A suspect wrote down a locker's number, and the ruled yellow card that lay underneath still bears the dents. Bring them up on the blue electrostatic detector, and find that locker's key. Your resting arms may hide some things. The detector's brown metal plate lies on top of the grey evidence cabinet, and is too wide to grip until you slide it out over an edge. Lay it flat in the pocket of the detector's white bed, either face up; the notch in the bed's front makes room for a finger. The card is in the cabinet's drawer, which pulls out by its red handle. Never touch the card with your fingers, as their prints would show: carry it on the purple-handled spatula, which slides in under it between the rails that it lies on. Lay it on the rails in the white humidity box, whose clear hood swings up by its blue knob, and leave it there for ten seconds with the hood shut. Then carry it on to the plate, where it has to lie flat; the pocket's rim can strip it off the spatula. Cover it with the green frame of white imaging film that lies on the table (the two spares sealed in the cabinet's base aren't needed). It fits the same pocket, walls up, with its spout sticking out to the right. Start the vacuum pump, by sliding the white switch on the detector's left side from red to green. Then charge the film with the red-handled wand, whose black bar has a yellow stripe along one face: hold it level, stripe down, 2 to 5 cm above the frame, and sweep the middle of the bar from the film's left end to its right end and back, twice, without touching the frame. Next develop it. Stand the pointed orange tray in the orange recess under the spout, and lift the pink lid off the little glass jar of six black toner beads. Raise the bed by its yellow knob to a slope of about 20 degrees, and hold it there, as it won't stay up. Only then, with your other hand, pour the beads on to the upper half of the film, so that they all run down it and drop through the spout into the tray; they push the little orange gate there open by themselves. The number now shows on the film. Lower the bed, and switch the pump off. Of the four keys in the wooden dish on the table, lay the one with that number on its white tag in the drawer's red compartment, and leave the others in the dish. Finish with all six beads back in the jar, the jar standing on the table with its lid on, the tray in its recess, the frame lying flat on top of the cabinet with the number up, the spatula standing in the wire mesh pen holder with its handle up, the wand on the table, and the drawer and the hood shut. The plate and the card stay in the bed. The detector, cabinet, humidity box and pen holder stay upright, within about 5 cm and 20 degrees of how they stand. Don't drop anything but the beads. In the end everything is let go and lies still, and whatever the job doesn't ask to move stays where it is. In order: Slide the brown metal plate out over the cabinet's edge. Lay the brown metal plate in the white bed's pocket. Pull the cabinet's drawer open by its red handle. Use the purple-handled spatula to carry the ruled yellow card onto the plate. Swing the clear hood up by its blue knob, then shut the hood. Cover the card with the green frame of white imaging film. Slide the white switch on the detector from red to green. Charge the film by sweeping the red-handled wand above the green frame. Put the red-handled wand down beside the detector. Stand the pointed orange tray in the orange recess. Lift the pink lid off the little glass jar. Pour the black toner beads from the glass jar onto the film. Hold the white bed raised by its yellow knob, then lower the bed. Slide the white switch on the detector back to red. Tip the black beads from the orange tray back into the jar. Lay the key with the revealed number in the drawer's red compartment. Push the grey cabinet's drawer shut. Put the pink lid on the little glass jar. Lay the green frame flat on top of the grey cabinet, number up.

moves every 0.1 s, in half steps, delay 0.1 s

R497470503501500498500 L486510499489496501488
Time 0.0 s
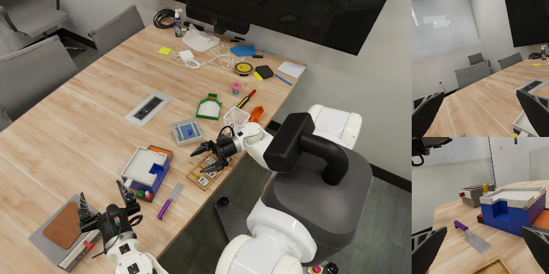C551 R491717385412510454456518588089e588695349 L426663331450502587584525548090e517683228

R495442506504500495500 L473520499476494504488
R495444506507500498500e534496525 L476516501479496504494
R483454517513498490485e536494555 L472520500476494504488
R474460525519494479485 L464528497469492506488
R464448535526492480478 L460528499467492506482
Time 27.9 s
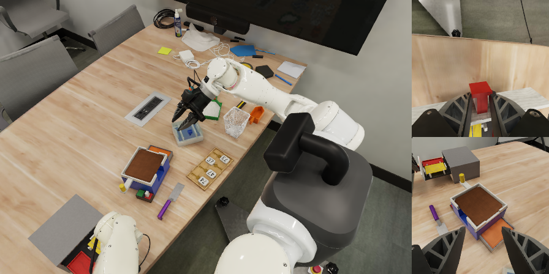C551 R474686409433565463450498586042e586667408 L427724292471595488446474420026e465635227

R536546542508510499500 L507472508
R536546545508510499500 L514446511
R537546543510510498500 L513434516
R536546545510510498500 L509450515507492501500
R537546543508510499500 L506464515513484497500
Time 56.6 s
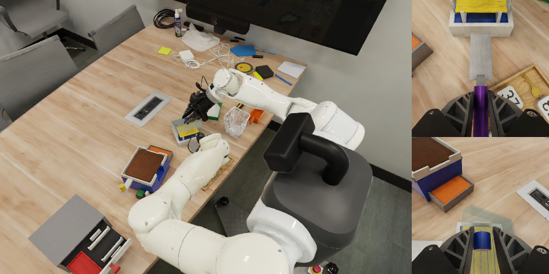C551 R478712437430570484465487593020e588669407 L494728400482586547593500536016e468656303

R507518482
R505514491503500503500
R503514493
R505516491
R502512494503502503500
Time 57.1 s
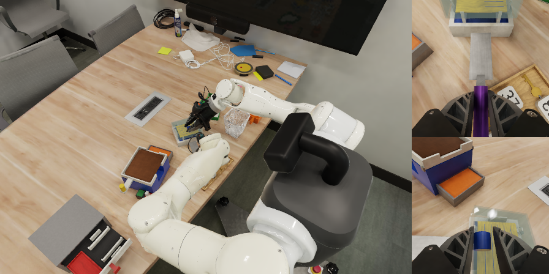C551 R480719432430570485464485592020e593672403 L494728400482586547593500536016e468656303

R501506498
R501504498
R500502500
R498504499
R500504497502500501500
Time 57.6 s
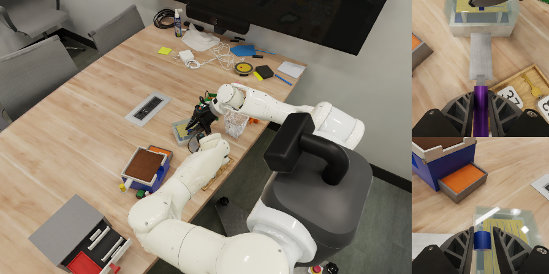C551 R481722430430570486465484592020e594673402 L494728400482586547593500536016e468656303

hold
hold
hold
hold
hold
hold
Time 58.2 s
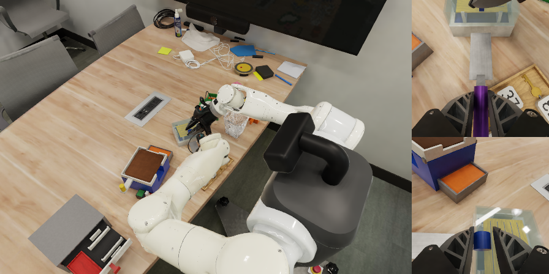C551 R481722430430570487465482592020e595673402 L494728400482586547593500536016e468656303

hold
hold
hold
hold
hold
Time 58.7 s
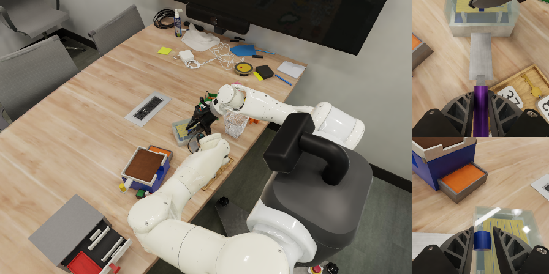C551 R481722430430570487465482592020e595673402 L494728400482586547593500536016e468656303

hold
hold
hold
hold
hold
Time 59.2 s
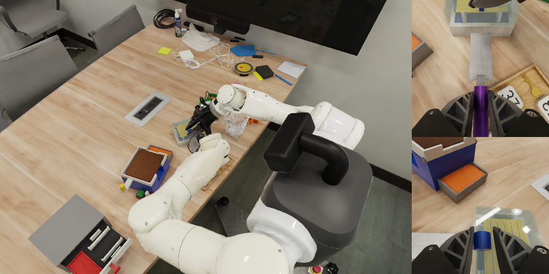C551 R481722430430570487465482592020e595673402 L494728400482586547593500536016e468656303

hold
hold
hold
hold
hold
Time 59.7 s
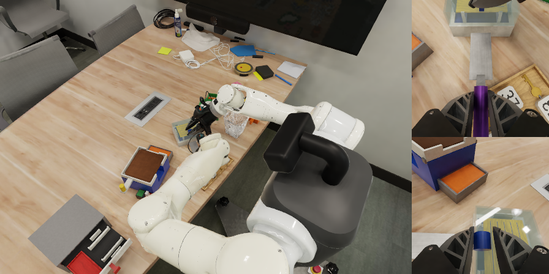C551 R481722430430570487465482592020e595673402 L494728400482586547593500536016e468656303

hold
hold
hold
hold
hold
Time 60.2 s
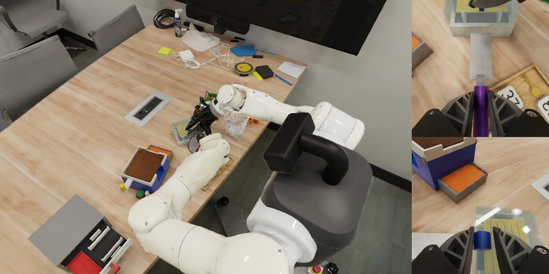C551 R481722430430570487465482592020e595673402 L494728400482586547593500536016e468656303

hold
hold
hold
hold
hold
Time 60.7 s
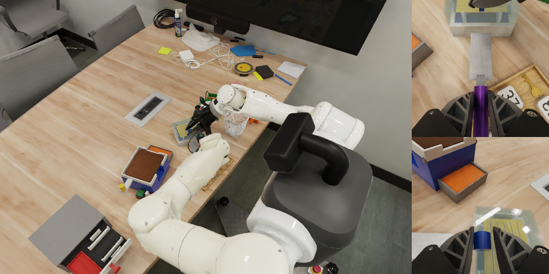C551 R481722430430570487465482592020e595673402 L494728400482586547593500536016e468656303

hold
hold
hold
hold
hold
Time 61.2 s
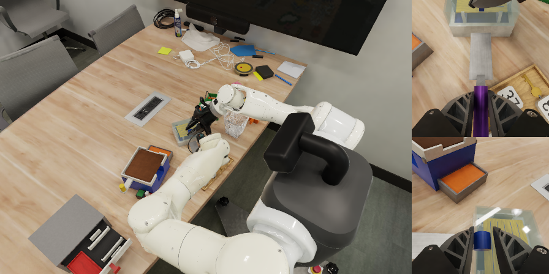C551 R481722430430570487465482592020e595673402 L494728400482586547593500536016e468656303

hold
hold
hold
hold
hold
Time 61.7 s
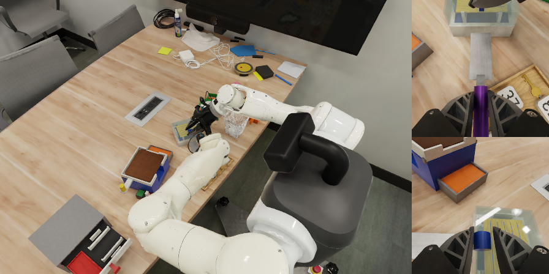C551 R481722430430570487465482592020e595673402 L494728400482586547593500536016e468656303

hold
hold
hold
hold
hold
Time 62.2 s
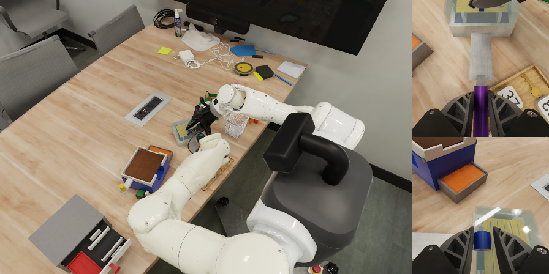C551 R481722430430570487465482592020e595673402 L494728400482586547593500536016e468656303

hold
hold
hold
hold
hold
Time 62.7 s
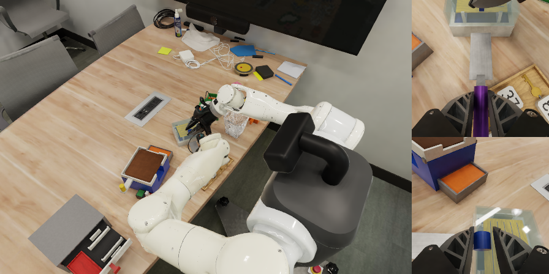C551 R481722430430570487465482592020e595673402 L494728400482586547593500536016e468656303

hold
hold
hold
hold
hold
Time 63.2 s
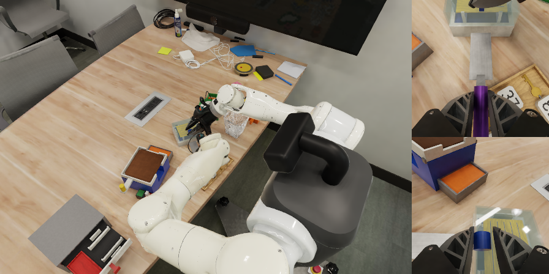C551 R481722430430570487465482592020e595673402 L494728400482586547593500536016e468656303

hold
hold
hold
hold
hold
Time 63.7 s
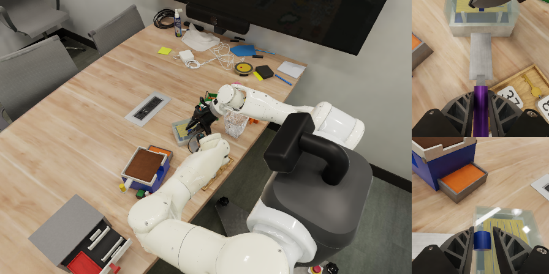C551 R481722430430570487465482592020e595673402 L494728400482586547593500536016e468656303

hold
hold
hold
hold
hold
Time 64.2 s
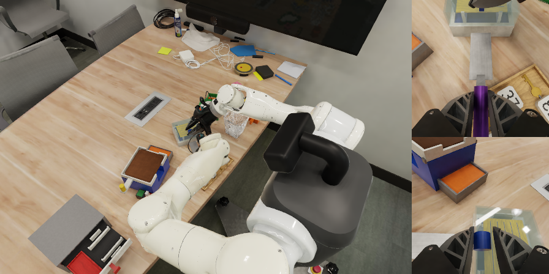C551 R481722430430570487465482592020e595673402 L494728400482586547593500536016e468656303

hold
hold
hold
hold
hold
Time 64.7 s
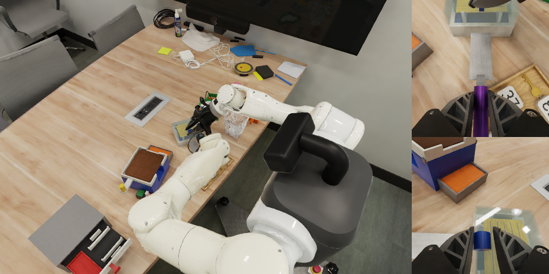C551 R481722430430570487465482592020e595673402 L494728400482586547593500536016e468656303

hold
hold
hold
hold
hold
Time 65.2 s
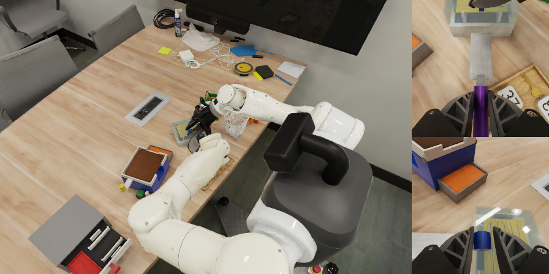C551 R481722430430570487465482592020e595673402 L494728400482586547593500536016e468656303

hold
hold
hold
hold
hold
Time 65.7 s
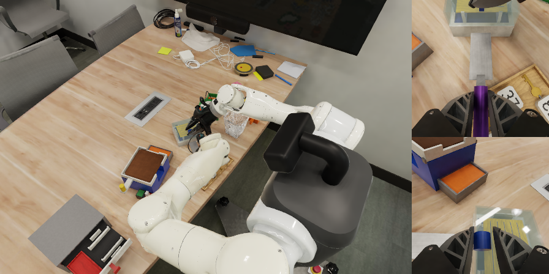C551 R481722430430570487465482592020e595673402 L494728400482586547593500536016e468656303

hold
hold
hold
hold
hold
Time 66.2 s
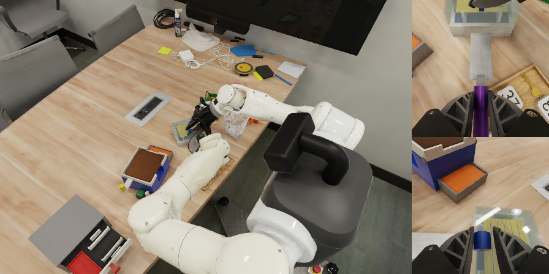C551 R481722430430570487465482592020e595673402 L494728400482586547593500536016e468656303

hold
hold
hold
hold
hold
